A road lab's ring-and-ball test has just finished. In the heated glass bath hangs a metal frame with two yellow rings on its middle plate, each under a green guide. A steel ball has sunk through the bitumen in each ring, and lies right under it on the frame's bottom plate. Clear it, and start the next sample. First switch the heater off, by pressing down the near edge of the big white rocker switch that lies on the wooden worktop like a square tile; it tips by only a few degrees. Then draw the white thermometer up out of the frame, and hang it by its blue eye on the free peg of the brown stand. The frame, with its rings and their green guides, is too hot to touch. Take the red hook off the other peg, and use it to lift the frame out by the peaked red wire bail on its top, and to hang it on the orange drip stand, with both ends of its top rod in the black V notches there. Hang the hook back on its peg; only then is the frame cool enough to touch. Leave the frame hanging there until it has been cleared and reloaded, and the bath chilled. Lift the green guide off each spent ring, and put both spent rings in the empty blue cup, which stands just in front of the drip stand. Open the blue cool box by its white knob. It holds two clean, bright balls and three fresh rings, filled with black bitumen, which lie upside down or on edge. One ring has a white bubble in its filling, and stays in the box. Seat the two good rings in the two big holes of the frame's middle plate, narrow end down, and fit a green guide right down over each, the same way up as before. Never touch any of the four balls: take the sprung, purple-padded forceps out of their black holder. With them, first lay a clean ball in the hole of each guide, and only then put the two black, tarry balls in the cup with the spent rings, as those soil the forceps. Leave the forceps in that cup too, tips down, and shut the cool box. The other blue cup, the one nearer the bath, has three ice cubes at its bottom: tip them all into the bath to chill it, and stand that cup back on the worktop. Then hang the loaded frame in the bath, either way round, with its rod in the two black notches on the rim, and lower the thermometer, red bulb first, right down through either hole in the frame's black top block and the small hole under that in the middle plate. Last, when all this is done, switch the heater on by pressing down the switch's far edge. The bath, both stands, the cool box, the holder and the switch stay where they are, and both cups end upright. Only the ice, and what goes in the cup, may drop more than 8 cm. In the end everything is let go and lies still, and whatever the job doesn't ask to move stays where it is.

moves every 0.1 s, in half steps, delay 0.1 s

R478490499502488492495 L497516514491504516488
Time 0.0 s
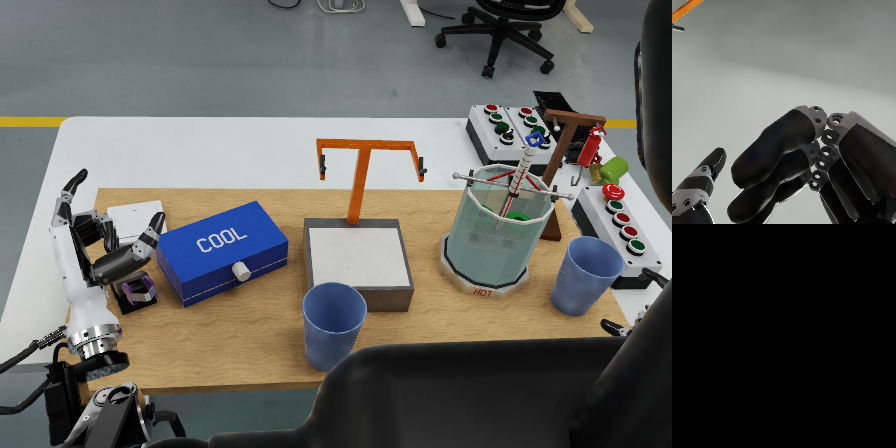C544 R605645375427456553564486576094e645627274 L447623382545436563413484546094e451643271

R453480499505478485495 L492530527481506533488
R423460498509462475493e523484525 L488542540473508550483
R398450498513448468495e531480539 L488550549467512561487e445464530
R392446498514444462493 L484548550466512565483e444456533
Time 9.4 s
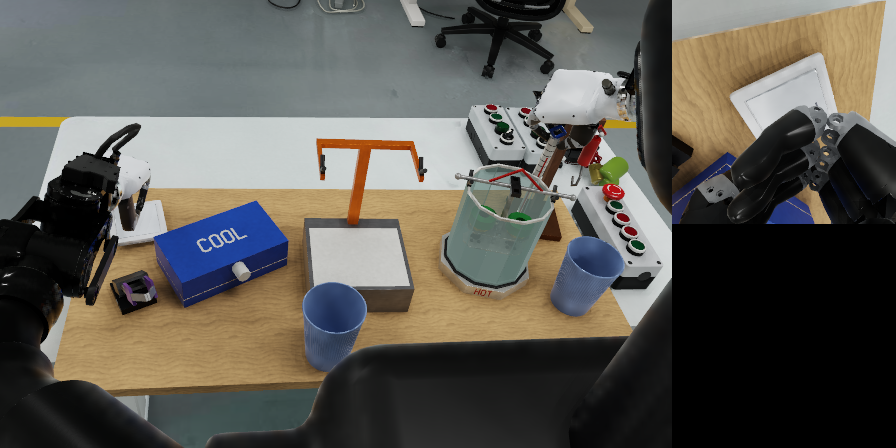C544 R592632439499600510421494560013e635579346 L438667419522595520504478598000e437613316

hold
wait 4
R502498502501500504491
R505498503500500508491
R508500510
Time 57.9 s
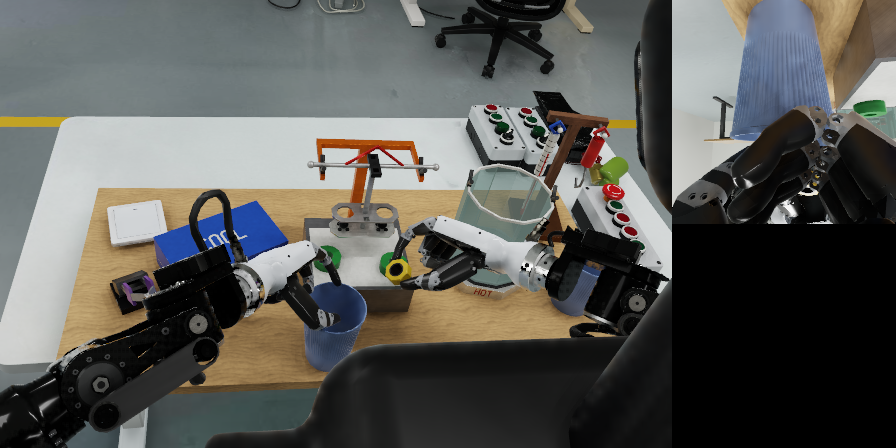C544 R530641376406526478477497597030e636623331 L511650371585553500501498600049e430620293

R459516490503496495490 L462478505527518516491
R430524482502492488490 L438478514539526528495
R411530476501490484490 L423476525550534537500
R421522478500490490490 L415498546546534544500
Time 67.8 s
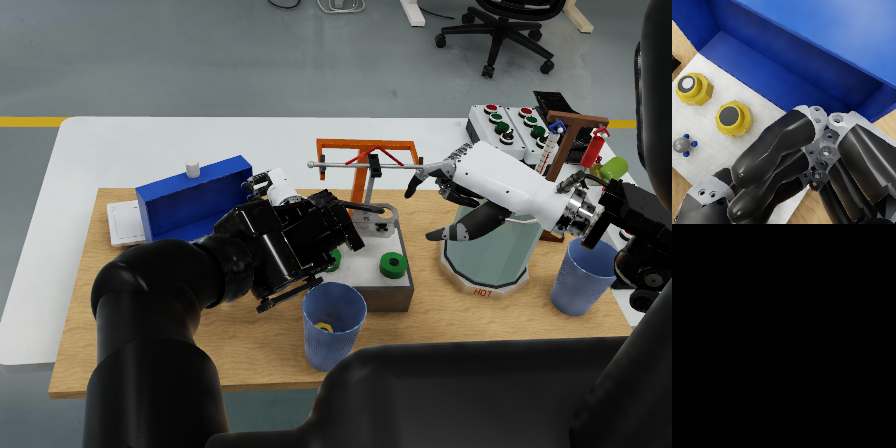C544 R533622382419555481446440560046e644606335 L479672419446583509533512594018e464609336

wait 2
L501482496
L499462494498500498490
L502460482499502484490
L501472465499502475490
L497480444495500466490
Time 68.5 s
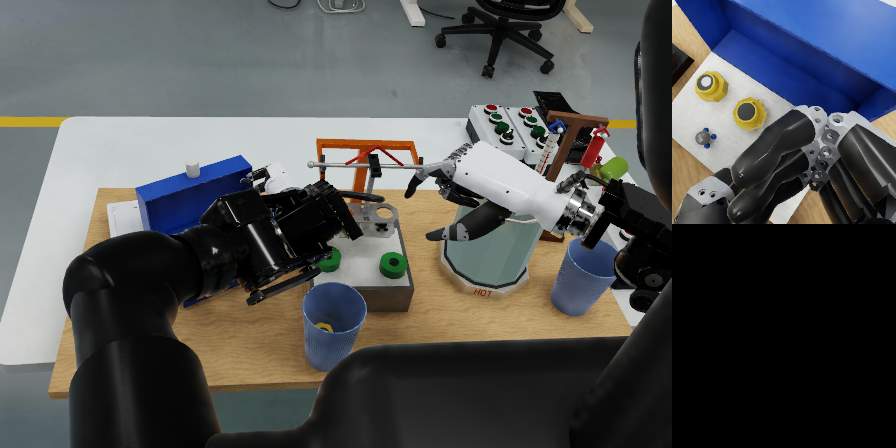C544 R533622382419555481446440560046e644606335 L480666414454589507535511593018e456606333

L500484431492502460490
L498476418484502448490
L505474405478504438490
L506460422469506441490
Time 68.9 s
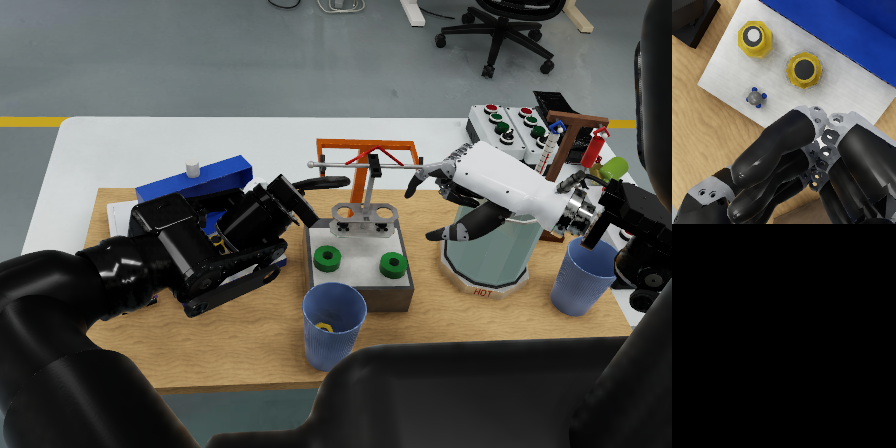C544 R533622382419555481446440560046e644606335 L482664399486599497540508591018e442604324

L510460433458508444490
L516446460455504450490
L526444473450504453490e510454522
L541436490450498453490e530458543
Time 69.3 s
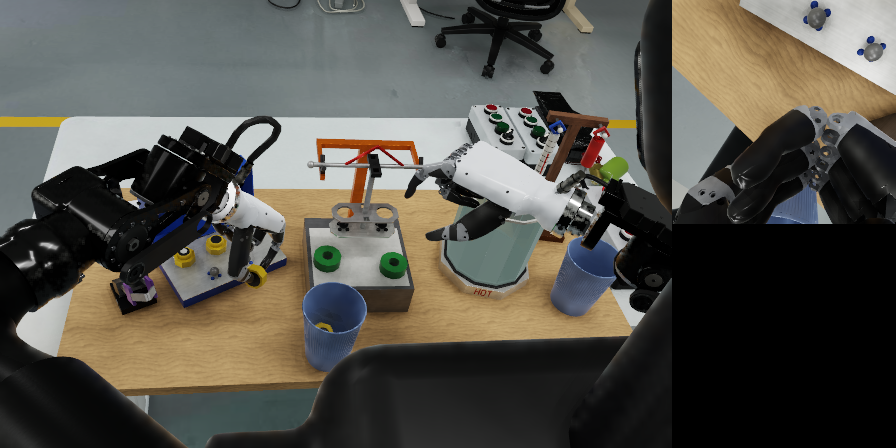C544 R533622382419555481446440560046e644606335 L488655383530586459552522583018e435597319

L543432501448492457490
R474502497 L557428499455484452490
R448504493 L566428499459474451490
R421504488 L560436494467468452490
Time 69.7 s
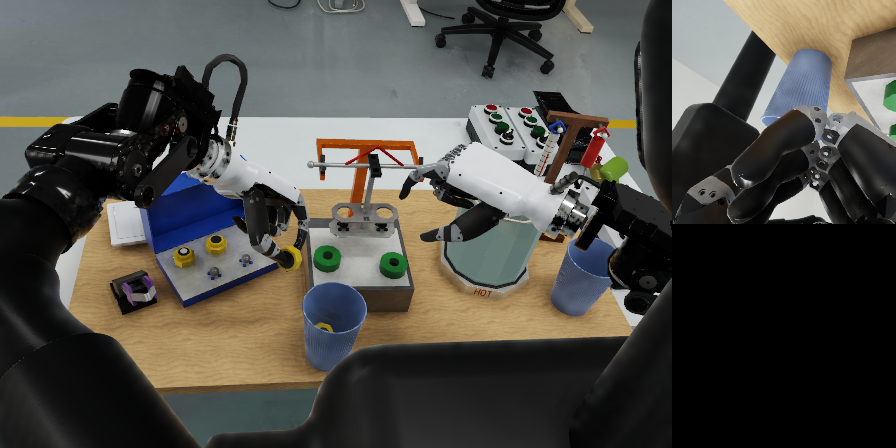C544 R529623382419555482446441560046e640608338 L500640381563548439553531579018e439593325

R403506484 L555442493474464456490
R418510483 L543456488481470463490e470492469
R442514484 L531470488487476475490e477484475
R473510494 L513482495494488489490
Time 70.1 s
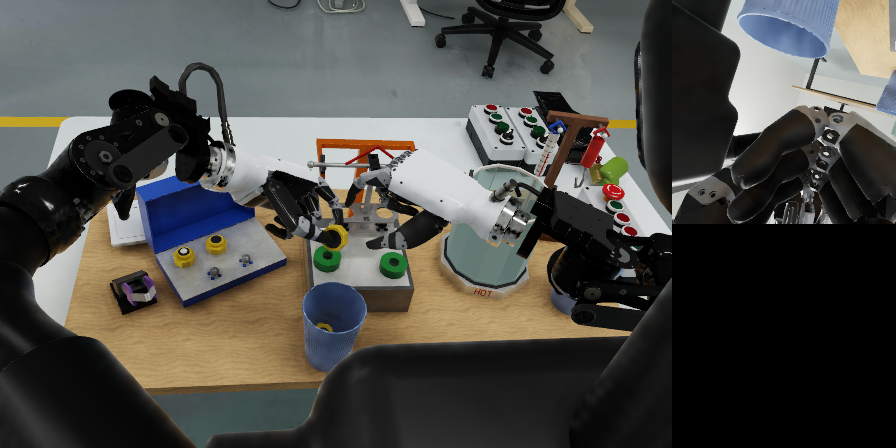C544 R514626379419555481446441559046e630613343 L511629380585519451542531585018e436591322

R490500498 L501496496
hold
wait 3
R493512496509498498495
R484526491515496495495
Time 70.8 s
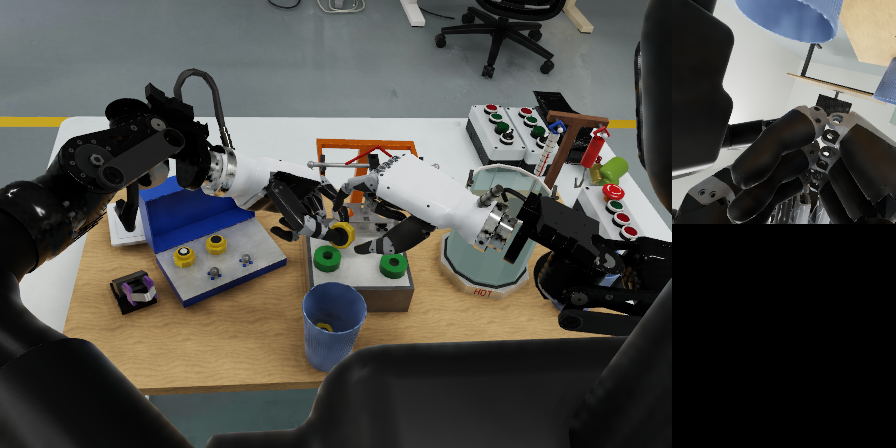C544 R512627379419556482445439557043e627614344 L511629379586518452542531585018e435591321

R487520491509498496460
R495504497502500500461
R500500498500500500473
R500502498498500500473
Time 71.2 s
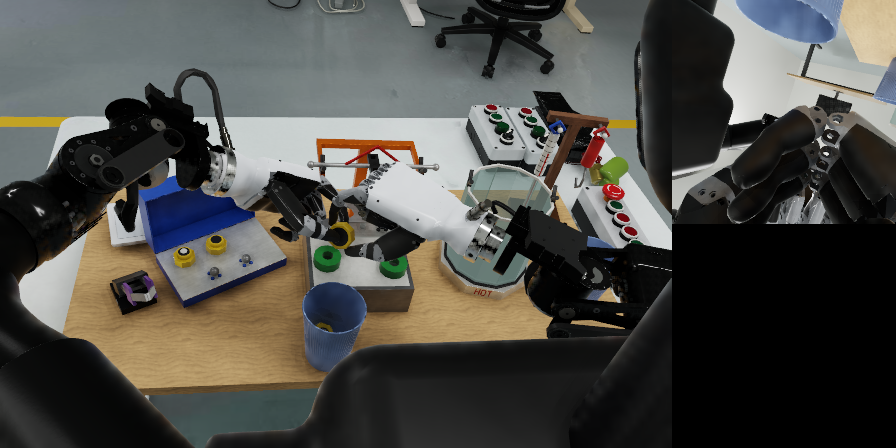C544 R510629378420558484444438554030e626615344 L511629379586518451542531585018e435591320

R500502498500500500473
hold
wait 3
L500500502500500500526
L500500502500500500526
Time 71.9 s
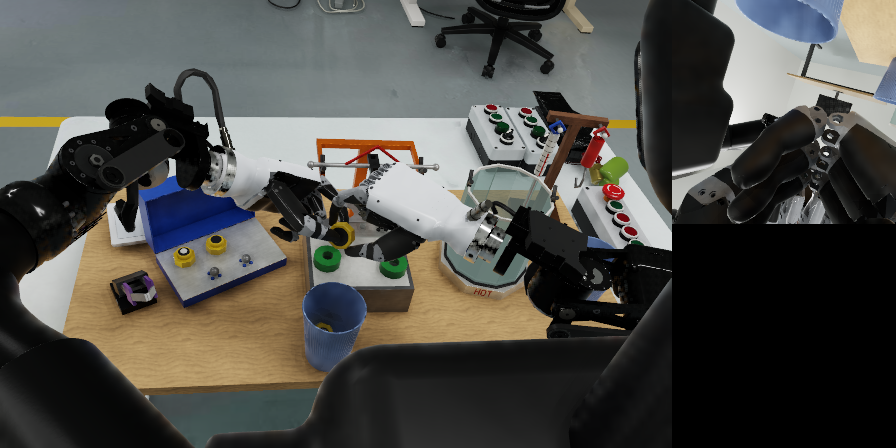C544 R510629378420558484444438554030e626615344 L511629379586518451542531585020e435591321

L500498502500500500516
L502500498
hold
hold
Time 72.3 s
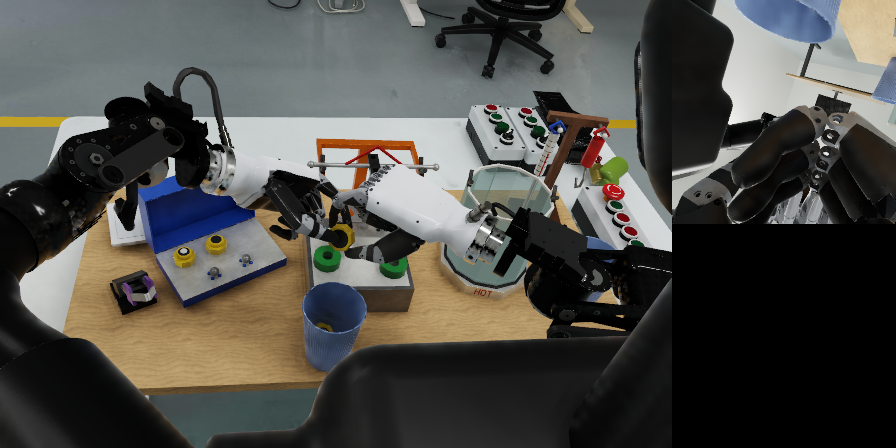C544 R510630377420558484444438554030e626615343 L511629380586518452542531585035e435590321

hold
L480496508504502503500
L459492520505504505500
R507506507492512517490 L460494514528514524506
R513514515485522534490 L473500501548524543506
R523534517471532543490 L473500505554528546506
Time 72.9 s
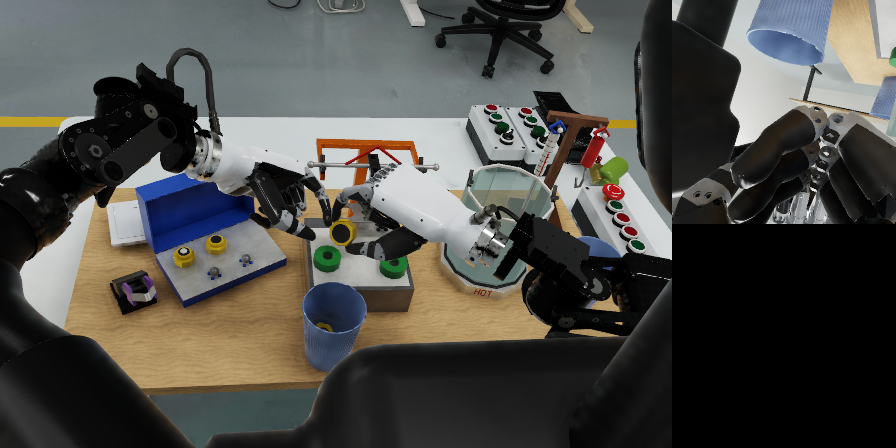C544 R512629379413547488456433560030e626620340 L503630381574543448546523586037e435588321

R528536522464538548490 L462510515555528548505e494456489
R532536523456538544490 L448524534557526549505e496464491
R536534526451536541490e474574417 L433536546557524550505
R542528533449536539490e470566416 L429554557555520550506
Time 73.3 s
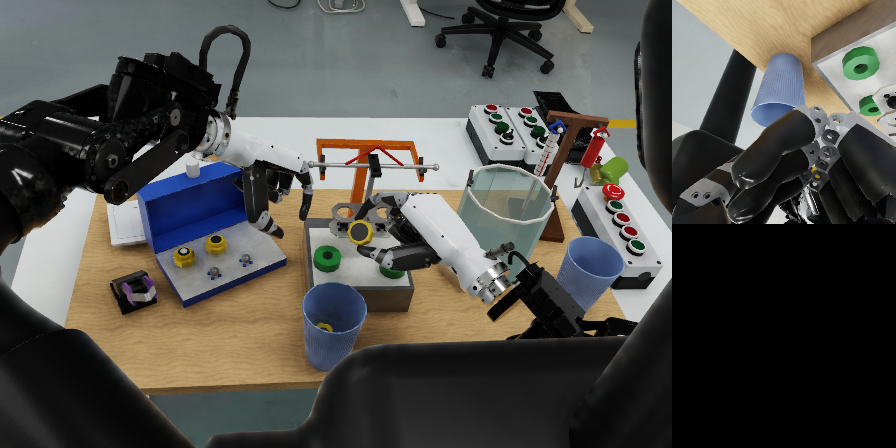C544 R519633386401514507498446584030e623633328 L491636388540585465558506581041e434582319

R543538531443534537490 L429564567555520552505
R543526548450528543490 L432580564550522553505
R544520562458524546490 L439590557550524553505
R525522558473516531490e464520478 L450594547545522550506
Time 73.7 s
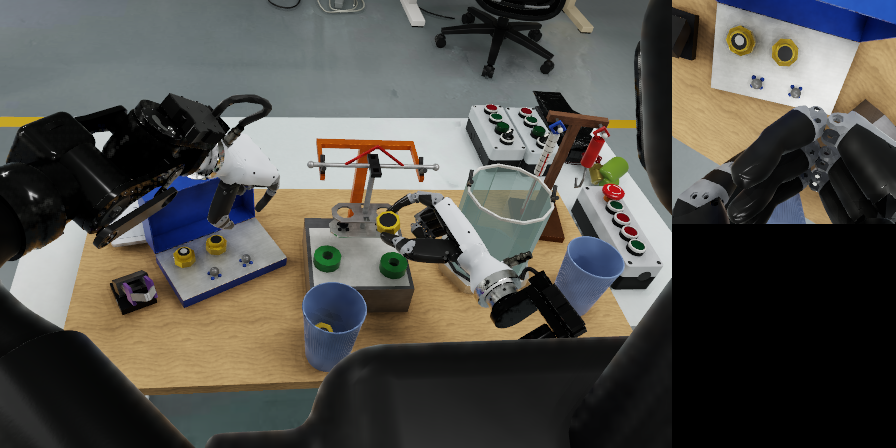C544 R528638395403493525526480594030e618641318 L478649402503600498568499573044e434584319

R500516549486508518490e458514494 L457596538539520547505
R483516535492502509490 L470582525521512527500
R479506534 L483568511504504509500
R484502519 L490534508
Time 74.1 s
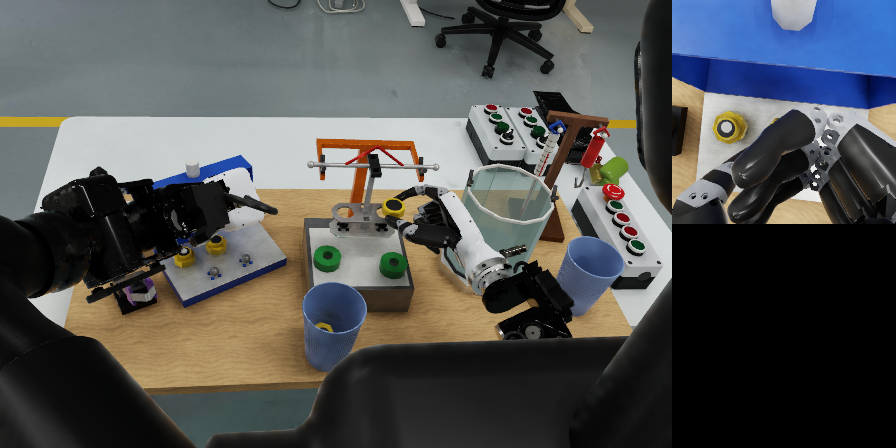C544 R529641405407484532533492594030e612643318 L470666410478595522576502565047e436591322

R493498505 L498514498
hold
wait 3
R498504502501500504490
R498506502505500507490
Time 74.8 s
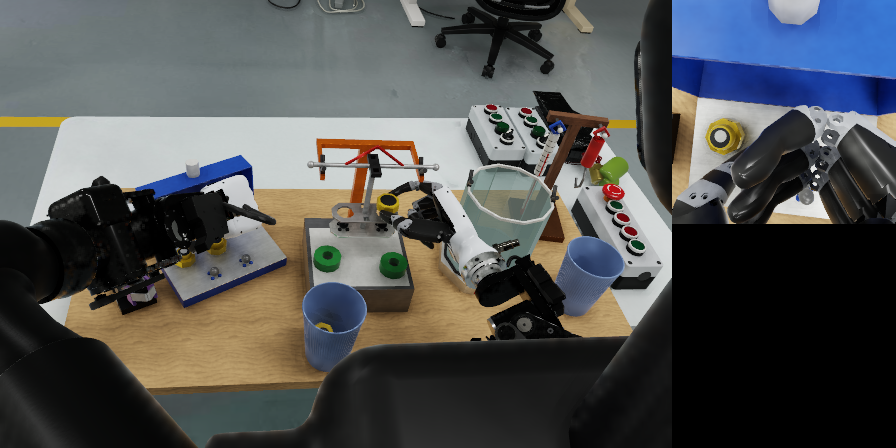C544 R528641407407483531533491594030e610642319 L469668410477595522576503565047e437593323

R500512502
R500514500
R502510500
R502512500
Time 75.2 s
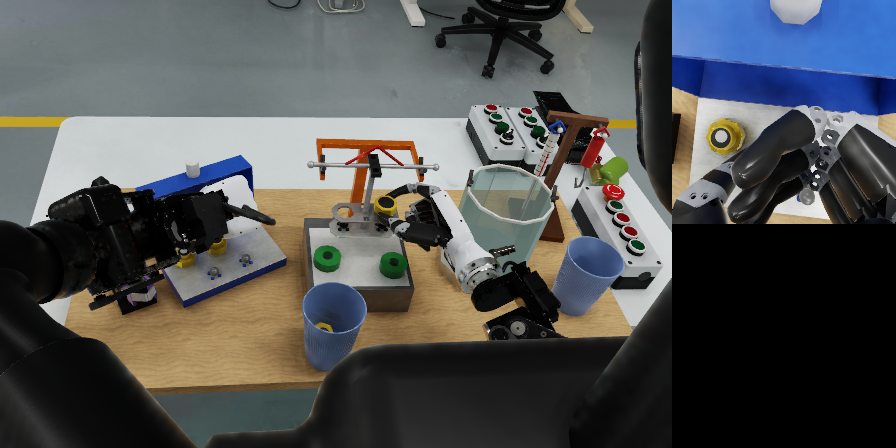C544 R527643407407481531533491594030e609643318 L469668410477595522576503565047e437593323

R502514500
R500512500
R500508500
R502508500
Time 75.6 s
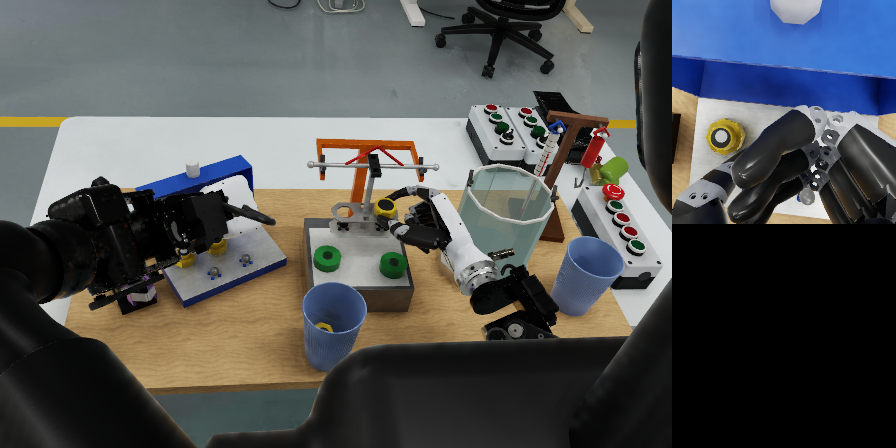C544 R527644407407480531533490594030e609643318 L469668410477595522576503565047e437593323

R502508500
R500508500
R500500500
hold
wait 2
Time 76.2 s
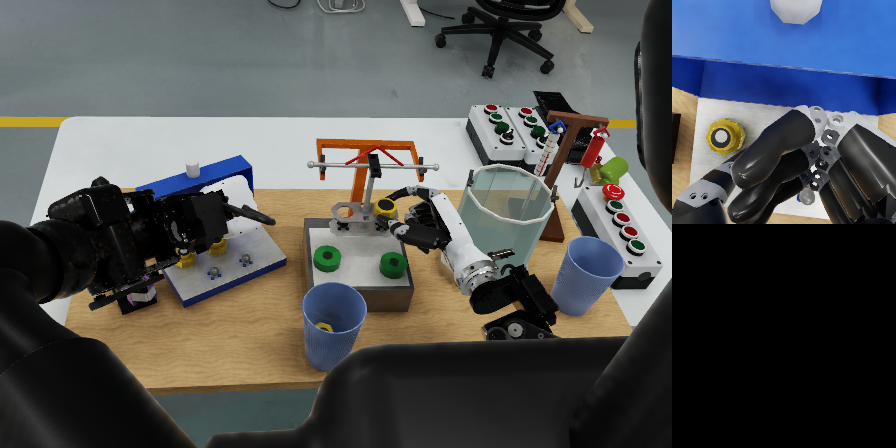C544 R527644407407480531534491594030e609643318 L469668410477595522576503565047e437593323

hold
L495516503500500500488
L492532509500500500488
L495528505500500500494
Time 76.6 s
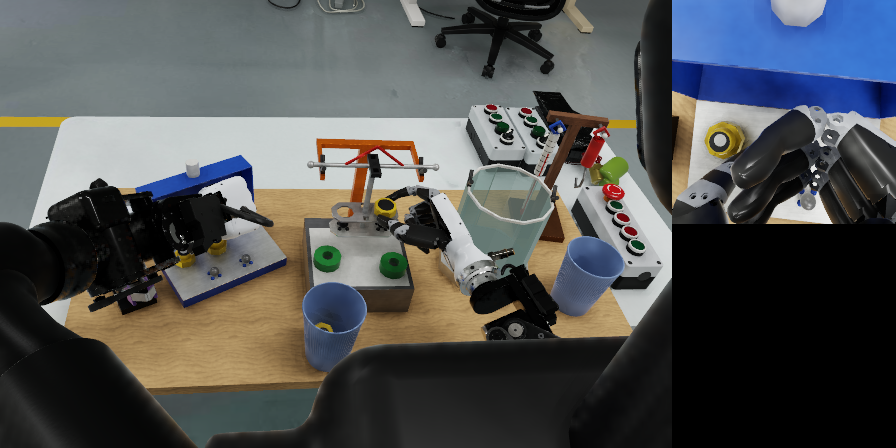C544 R527644407407480531533491594030e609643318 L468671411477595523576503565040e438594323

L500514502
R500500500502500500524 L500504502500500500462
R500500500502500500524 L502502500498500500462e505492507
R500502500500500500518 L502500500498500500475e505490505
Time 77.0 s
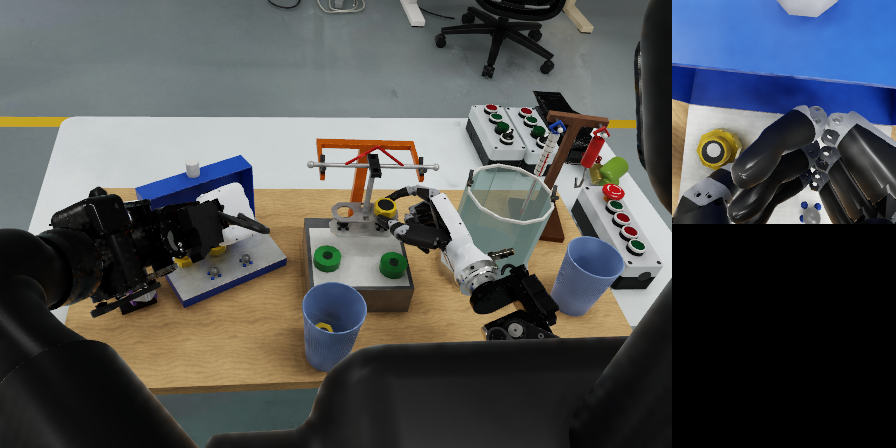C544 R527644407407480531533490594036e609643318 L467673411478595522576502565028e439596324

R500500500500500500505 L502500500500502500475
L502500500500500500475
hold
hold
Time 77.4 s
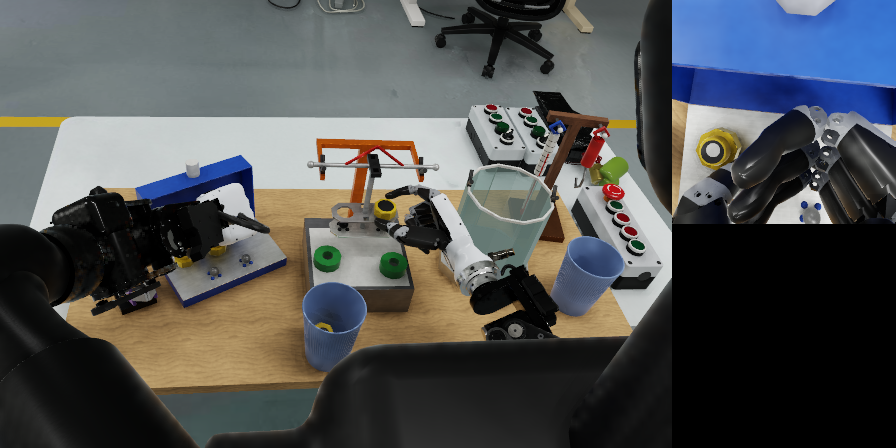C544 R527644407407480531533490594044e609643318 L467673411478595522576503565028e439595324

hold
hold
hold
hold
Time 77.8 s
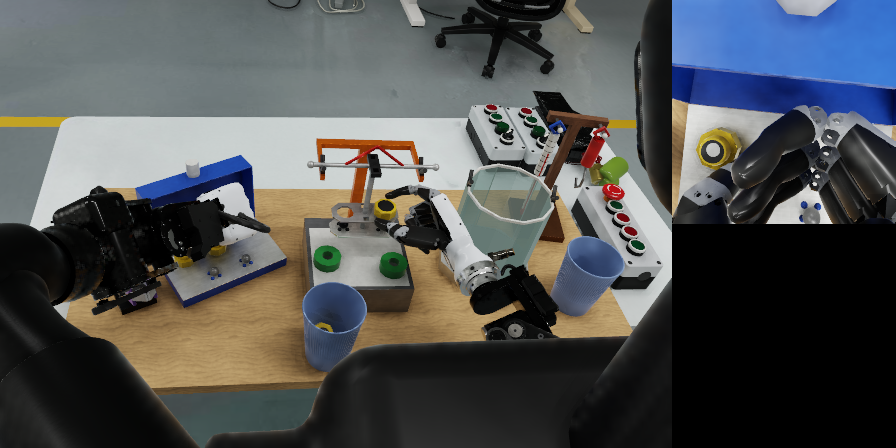C544 R527644407407480531533490594044e609643318 L467673411477595522576503565028e439594324

L502482500
L502462498
R516496491502498498506 L505458495495498487490
R533494480505498497506 L512464490491496476490
R535482468510494490494 L522462482482492460490
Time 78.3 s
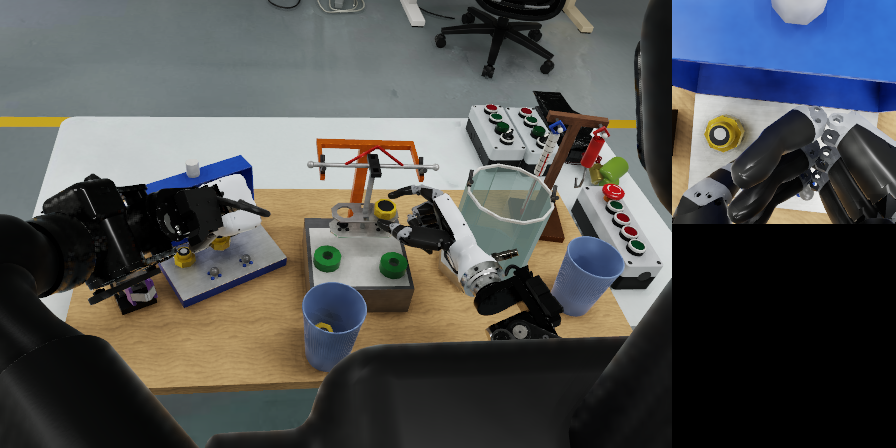C544 R530643406407480530533488594047e613643317 L470667409486598517575499566028e437592323

R526470461515490485493 L534458472472490445490
R525462460518488483500 L533452470471488441490
R525464458518488483500 L534454464468486438490
R532450445525484477500 L536450464468486436490
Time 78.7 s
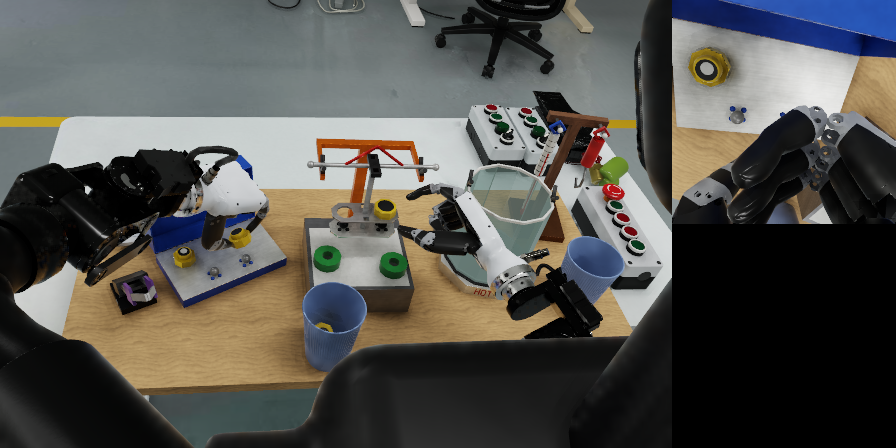C544 R534636398403487521524475594045e623641315 L479659403524597497568485572028e434591320

R536438432533480470500 L536448464468488436490
R529418426544476464500 L536448464468490436490
R520408424552474457500e578438508 L536448464466490436490
R491398445559474459500e548442536 L538448465466490436490
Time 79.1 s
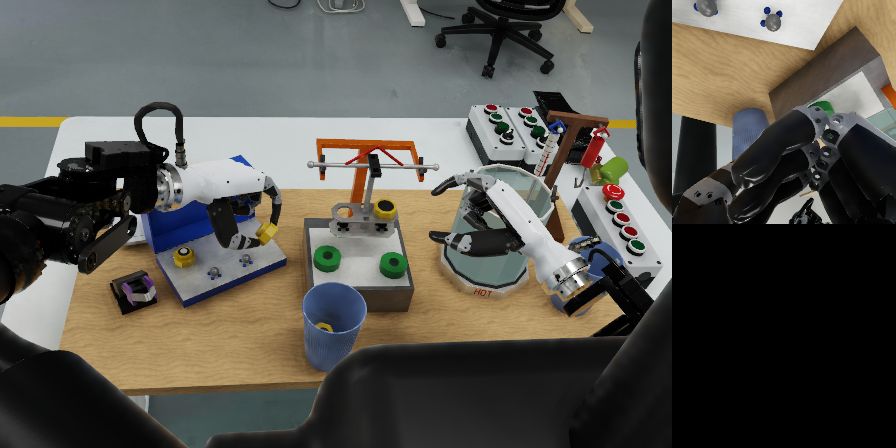C544 R539621384400506504500448585045e637632315 L488647395568570479551475582028e432594316

R465400462563472462500 L538448465466490436490
R438408483563472460500 L540452463466492436490
R422416500563474460500 L540454465466492436490e492550470
R417460516552470457500 L539456467464492435490e496556469
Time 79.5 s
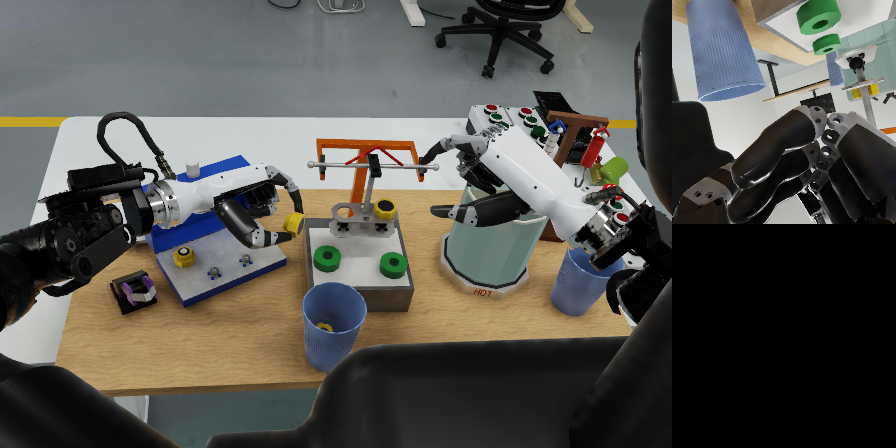C544 R528603377409541494461421548045e639620330 L499633387595517473531477592028e430602312

R418500522538470455500 L539460469464492435490
R447548522516474454500 L539468471464494435490
R469576512497476456500 L538470475464494435490
R474568507495486474500 L533476480470496445490e516564471
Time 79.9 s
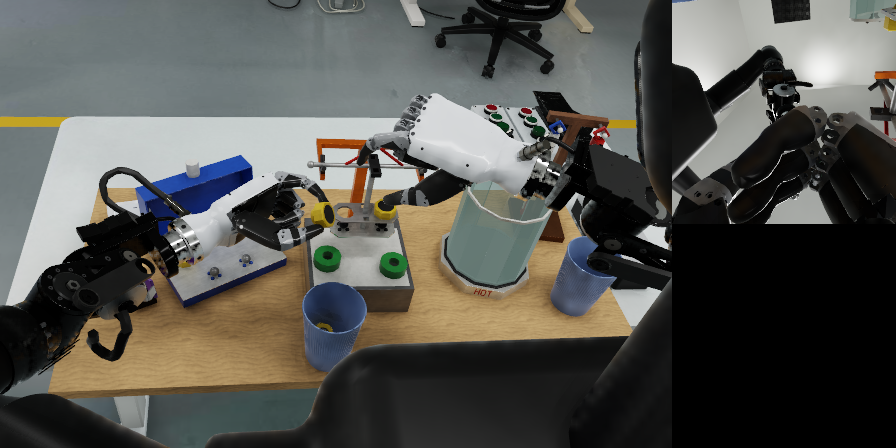C544 R517614380431570482428436526045e631611343 L507624382591463481517491598028e431612307

R467540499500494492500 L528480481476496456490e519564469
R477520493 L514490491485496474490
R491500496 L505502495495500493490
R498496500 L498500502
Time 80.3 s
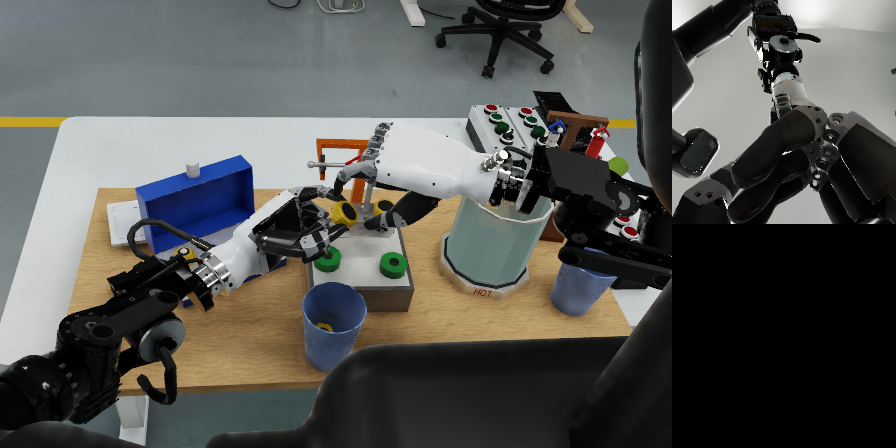C544 R513619380435573480425439525045e626610346 L511622379582445487515499599028e433620303

hold
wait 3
R488506498502502502495
R478516496504504503495
R483516492502502502460
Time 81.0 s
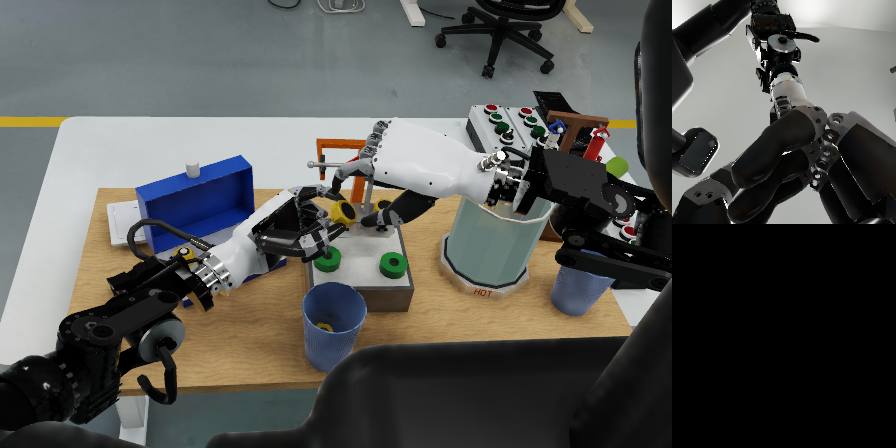C544 R512620380434573482426438525042e626611346 L510622380582444487514499599028e433620303

R493504494500500502461
R499500496498500500475
R499500496498500500475
R499500496500498500475
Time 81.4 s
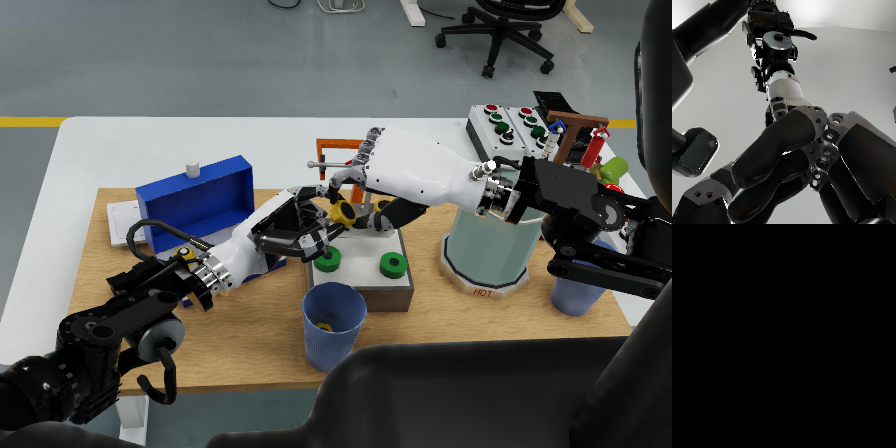C544 R510621380433573483426438526028e625612346 L510622380582444487514499599028e433620303

hold
hold
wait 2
L500500500500500500527
L500500500500500500527
